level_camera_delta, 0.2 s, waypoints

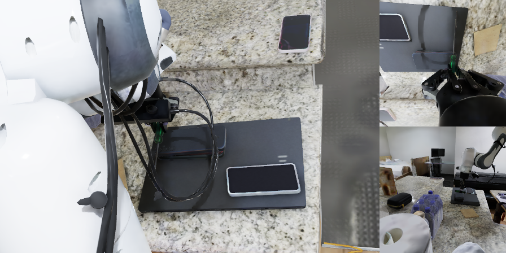R -237 679 702, -1 99 14, -99 -3 10, 18. Camera 789, -17 69 70, 97 24 0

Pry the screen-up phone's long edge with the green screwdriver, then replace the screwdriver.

R423510475493502498482
